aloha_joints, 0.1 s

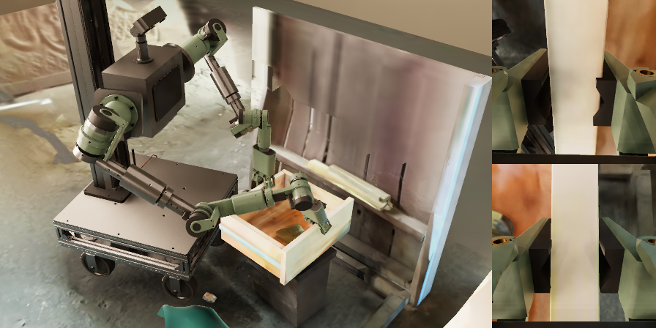R joints 154 -85 -100 -46 42 86 -42, 636 -77 487, 18 43 -88, 91 -41 -1, 21. L joints 41 106 -48 -86 -32 119 -141, 370 87 467, 0 1 -100, 91 -41 -1, 20. Camera 858 -1476 1714, -28 78 -56, 94 34 0
[0.716, 1.853, -0.841, -1.495, -0.564, 2.086, -2.463, 0.27, 2.684, -1.491, -1.749, -0.806, 0.732, 1.493, -0.740, 0.28]

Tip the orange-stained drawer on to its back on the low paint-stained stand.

[0.717, 1.853, -0.841, -1.495, -0.564, 2.085, -2.462, 0.55, 2.682, -1.491, -1.748, -0.799, 0.733, 1.489, -0.744, 0.00]
